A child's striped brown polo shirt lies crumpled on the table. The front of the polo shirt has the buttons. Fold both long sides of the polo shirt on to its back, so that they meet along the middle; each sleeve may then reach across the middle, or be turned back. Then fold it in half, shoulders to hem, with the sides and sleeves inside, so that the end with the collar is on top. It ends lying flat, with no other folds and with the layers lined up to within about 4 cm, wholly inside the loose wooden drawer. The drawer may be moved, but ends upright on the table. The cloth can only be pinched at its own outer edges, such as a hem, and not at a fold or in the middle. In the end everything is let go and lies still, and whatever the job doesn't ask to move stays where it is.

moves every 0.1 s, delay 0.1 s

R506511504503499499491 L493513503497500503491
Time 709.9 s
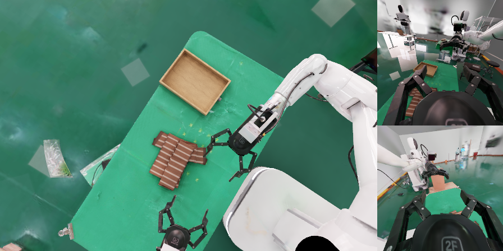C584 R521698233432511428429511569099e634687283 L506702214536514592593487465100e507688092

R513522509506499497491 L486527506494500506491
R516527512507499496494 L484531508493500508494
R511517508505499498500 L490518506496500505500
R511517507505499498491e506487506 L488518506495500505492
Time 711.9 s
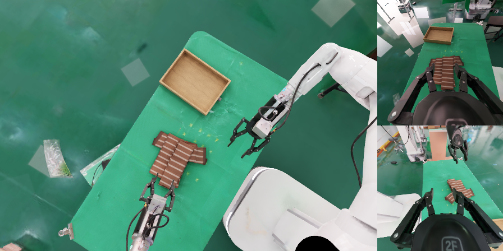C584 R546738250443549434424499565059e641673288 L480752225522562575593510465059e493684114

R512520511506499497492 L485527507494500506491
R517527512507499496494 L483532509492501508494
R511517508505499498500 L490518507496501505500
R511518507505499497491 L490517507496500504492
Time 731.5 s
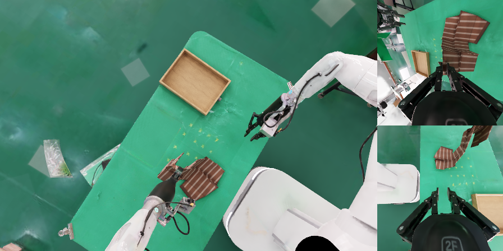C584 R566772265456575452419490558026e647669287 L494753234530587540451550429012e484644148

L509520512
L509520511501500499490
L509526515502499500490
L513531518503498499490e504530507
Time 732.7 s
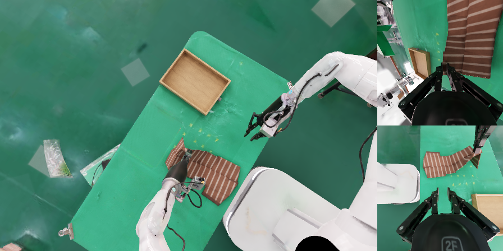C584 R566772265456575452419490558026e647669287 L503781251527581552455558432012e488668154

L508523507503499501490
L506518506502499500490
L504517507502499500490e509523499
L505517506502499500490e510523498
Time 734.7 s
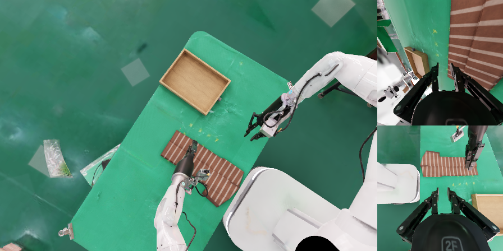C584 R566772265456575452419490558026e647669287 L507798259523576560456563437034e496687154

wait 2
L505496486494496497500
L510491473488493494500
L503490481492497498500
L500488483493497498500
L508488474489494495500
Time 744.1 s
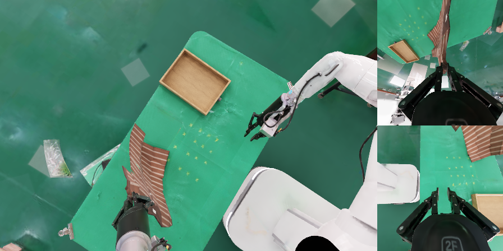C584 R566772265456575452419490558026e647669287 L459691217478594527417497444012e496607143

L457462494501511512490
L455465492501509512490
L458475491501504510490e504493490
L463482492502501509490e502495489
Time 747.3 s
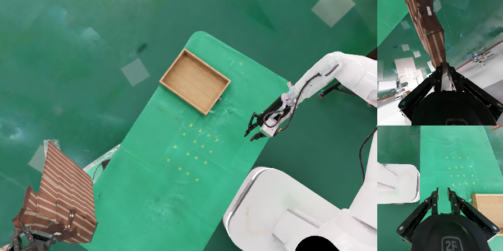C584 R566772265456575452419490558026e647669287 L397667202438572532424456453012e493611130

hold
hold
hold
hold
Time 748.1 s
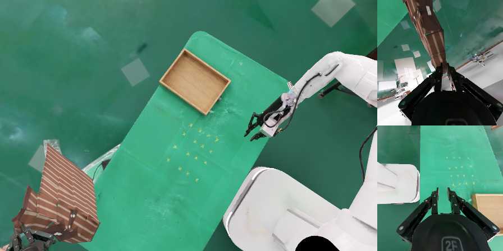C584 R566772265456575452419490558026e647669287 L397667202438571532424455453012e493611130

hold
hold
hold
hold
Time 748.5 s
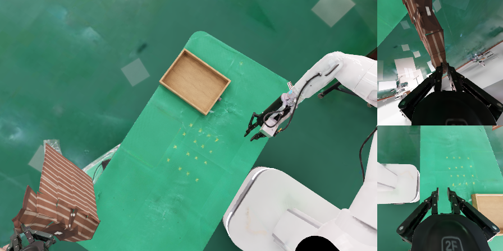C584 R566772265456575452419490558026e647669287 L397667202438571532424455453012e493611130

hold
hold
hold
hold
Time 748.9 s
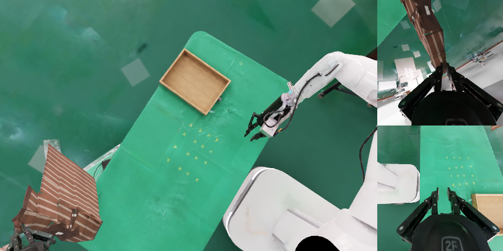C584 R566772265456575452419490558026e647669287 L397667202438571532424455453012e493611130

hold
hold
hold
hold
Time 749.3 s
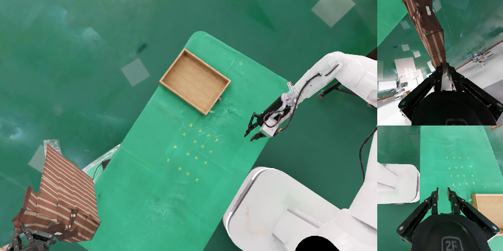C584 R566772265456575452419490558026e647669287 L397667202438571532424455453012e493611130

hold
hold
hold
hold
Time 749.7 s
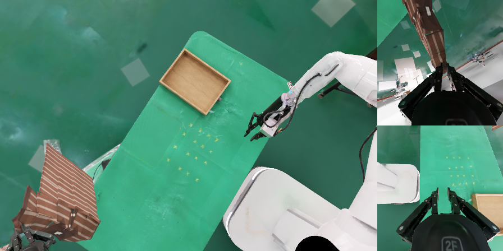C584 R566772265456575452419490558026e647669287 L397667202438571532424455453012e493611130

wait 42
L513508502500502497490
L526516505499505494490
L532519505499506492490
L520511503500503495490
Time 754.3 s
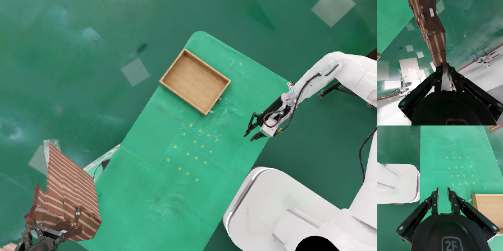C584 R566772265456575452419490558026e647669287 L404671203443575534420459457012e493612129

L520512503500503495490
L527516505499505493490
L532520506499506491490
L520513503499503494490
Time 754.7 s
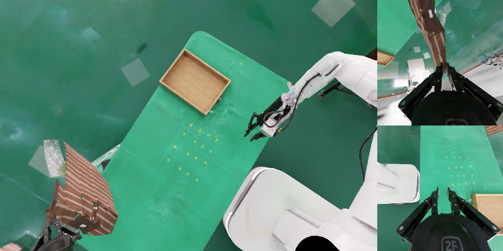C584 R566772265456575452419490558026e647669287 L413677205452580537414466462012e492613128

L520513503499503495490
L527517505499505493490
L533521506499506491490
L521513503499503494490
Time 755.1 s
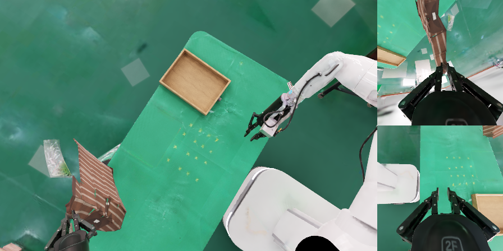C584 R566772265456575452419490558026e647669287 L423683207462584538409474468012e492614128

L521513503499503495490
L527517506500505493490
L533521506500506491490
L521514502499504494490
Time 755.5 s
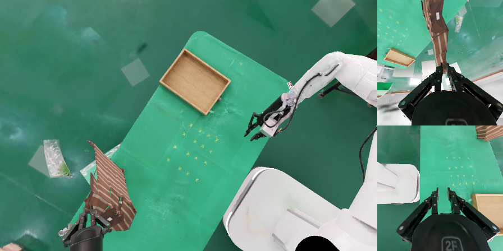C584 R566772265456575452419490558026e647669287 L433690209472587540405482474012e491615128

L520514503500504495490
L526517506501505494490e499503494
L531522506501506492490e498505494
L519513502501504495490
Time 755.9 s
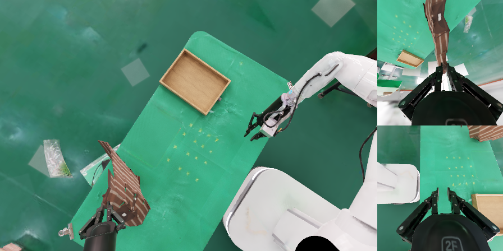C584 R566772265456575452419490558026e647669287 L443696211483589541402490481012e490618127

L519514503501504495490
L525518505502505494490
L531522506503506492490
L519515503502504495490
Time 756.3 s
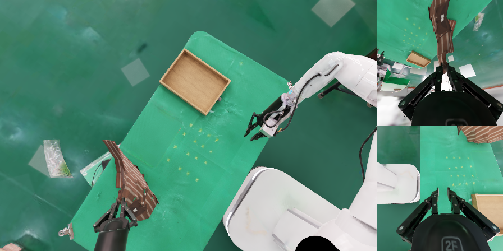C584 R566772265456575452419490558026e647669287 L453703213493589544401498488012e488621125

L519515503502504495490
L525518506503506494490
L530523505502506492490e496513495
L519515503501504495490e498506497
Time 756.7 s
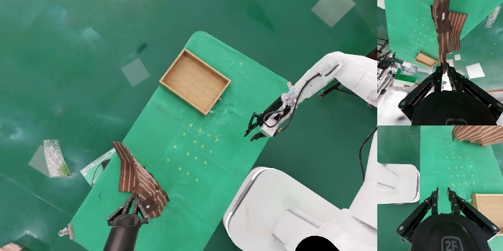C584 R566772265456575452419490558026e647669287 L462710215504588547400506495012e487627123

L519515503502504495490
L525518505503505494490
L530524504502505493490
L519515503502504495490
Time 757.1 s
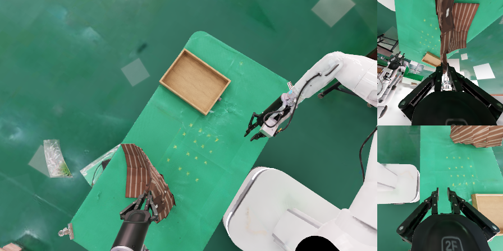C584 R566772265456575452419490558026e647669287 L471717216513586549401514503012e485631122

L519516503502503496490
L523520505502504495490
L529525504502505494490
L518516503501502496490
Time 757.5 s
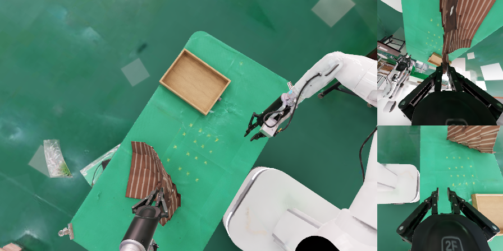C584 R566772265456575452419490558026e647669287 L480725218522584550402520509012e484637121

L518517503501502497490
L521522505502503497490
L527527503502504496490
L517517502502503497490
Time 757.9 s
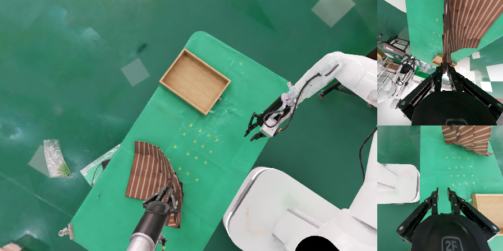C584 R566772265456575452419490558026e647669287 L488733220528582551404524514012e484643121

L517517503502502497490
L521522505502502497490
L527528504501504496490
L517518502501503497490
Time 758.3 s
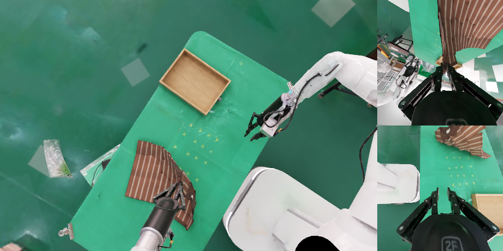C584 R566772265456575452419490558026e647669287 L496741221533579552406527519012e484650120

L518517503501502497490e501518501
L522521505502503497490
L528528504502504496490
L519519503501502497490
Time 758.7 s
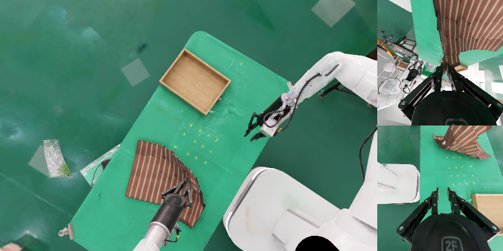C584 R566772265456575452419490558026e647669287 L504750223538577552408530523012e484657121

L518518503500501498490
L521523504500502498490
L527529503499503497490
L518519502
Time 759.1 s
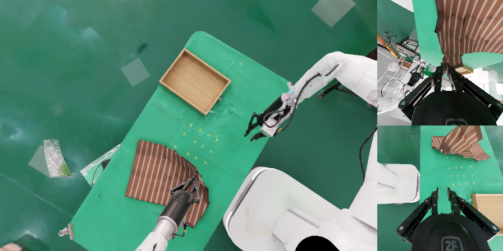C584 R566772265456575452419490558026e647669287 L511758224542575551409533526012e484663123

L517519502498502499490
L520525503497501500490
L526530502496502500490
L518519501
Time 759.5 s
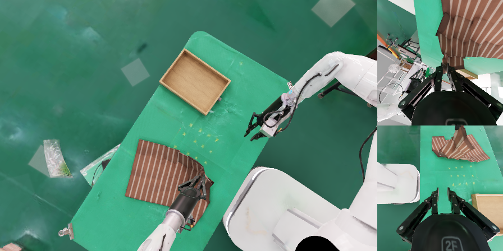C584 R566772265456575452419490558026e647669287 L519768226543576548410535526012e485668127

L516519502497501500490
L519525503495500501490
L525530502494501501490
L517518502497502500490e504512514
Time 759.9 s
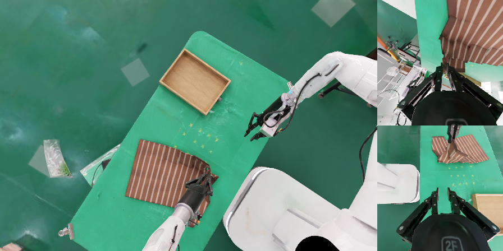C584 R566772265456575452419490558026e647669287 L525777226543579543410535524012e486671133

L517519502497502500490e505514514
L520526502495500501490
L525528502494501501490
L518519502497502501490
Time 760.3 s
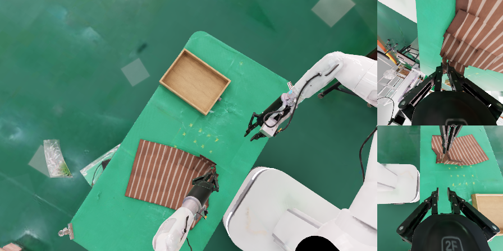C584 R566772265456575452419490558026e647669287 L532786227542582538409536522012e487675140

L514515502498502500490
L512516500497501500490
L513515500497500500490
L511512501497500500490
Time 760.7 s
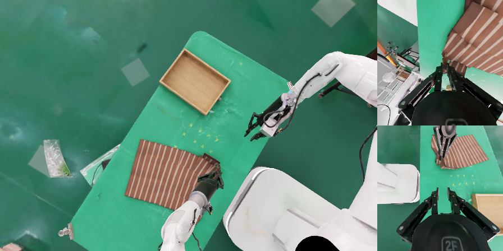C584 R566772265456575452419490558026e647669287 L537793228542584534409536521012e489678146

L508510501
L507508500499501501490e505509505
L506507499498501501490
L507506499
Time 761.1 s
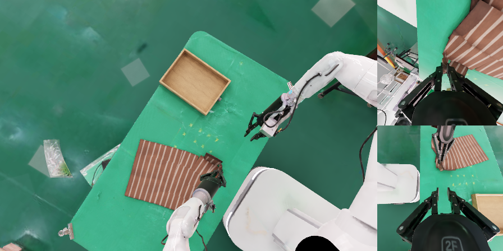C584 R566772265456575452419490558026e647669287 L540797228541585532409536520012e491680149

L507506500
L506507500499500500490
L504505499
L502502499
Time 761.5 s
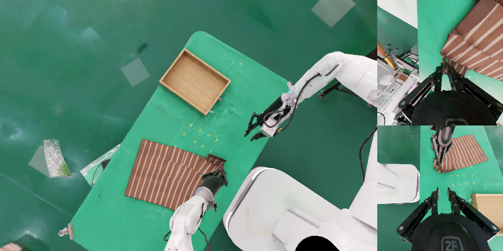C584 R566772265456575452419490558026e647669287 L542799229541586531409536521012e492682151

L501501498
L501501498
L500501498
hold
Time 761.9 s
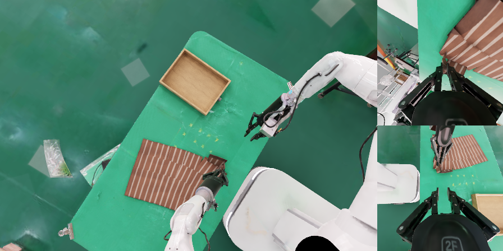C584 R566772265456575452419490558026e647669287 L542799229541586531409536521012e492682151

hold
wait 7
L500500500500500500521
L500500500500500500521
L500500500500500500518
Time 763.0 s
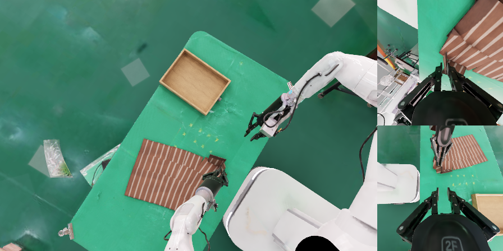C584 R566772265456575452419490558026e647669287 L542799228541586531409536521021e492682151

L500500501500500500505
hold
hold
hold
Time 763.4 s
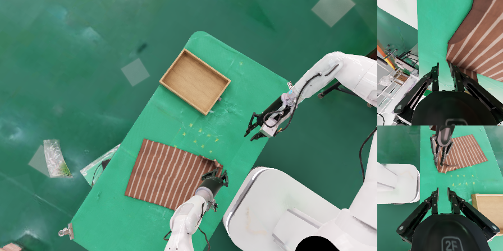C584 R566772265456575452419490558026e647669287 L542800228541586530409536520032e492682151

hold
hold
hold
hold
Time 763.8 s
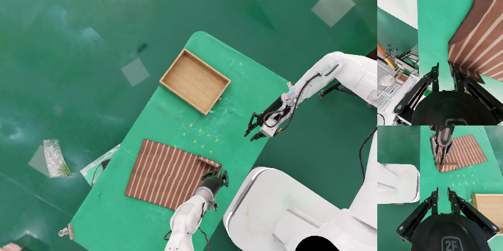C584 R566772265456575452419490558026e647669287 L542799228541586530409536521032e493682151

hold
hold
hold
hold
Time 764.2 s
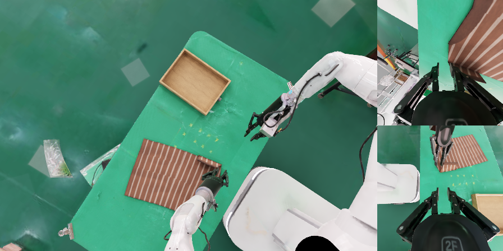C584 R566772265456575452419490558026e647669287 L542799228541586530409536521032e493682151

hold
hold
L497501507
L494502514
L495502518
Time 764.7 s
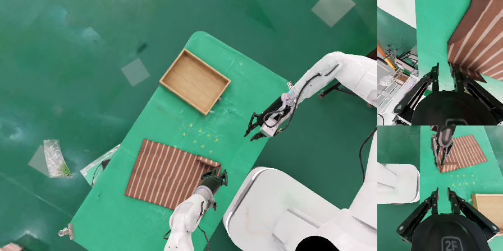C584 R566772265456575452419490558026e647669287 L541800230541586530409536521032e493683153

L497502518
L500502520
L502502522
L503499519499497498500
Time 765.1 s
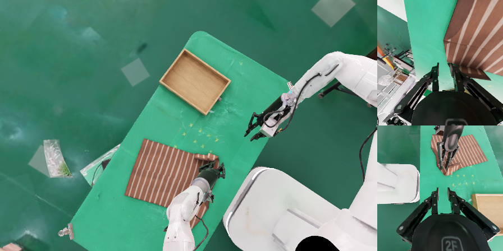C584 R566772265456575452419490558026e647669287 L539801238541586531409536520032e496684159

L502495515498494497500
L499490506497489495500
L497485502496486494500e493497489
L493483499495484494500
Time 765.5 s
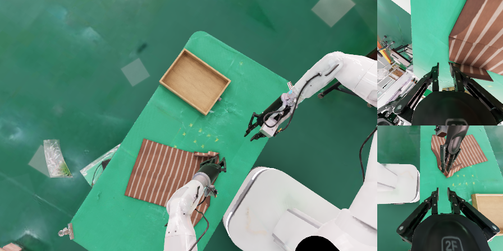C584 R566772265456575452419490558026e647669287 L540798243542585532410542508032e498684162

L493483497495484494500
L493483496496485494494
L491483497496484494494
L493490498498491497500
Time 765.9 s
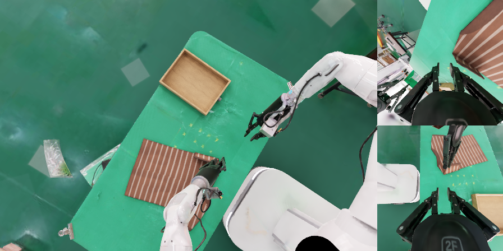C584 R566772265456575452419490558026e647669287 L538791242543583536415551484029e494681157

L495497499
L498501499
L498501500
L498501500
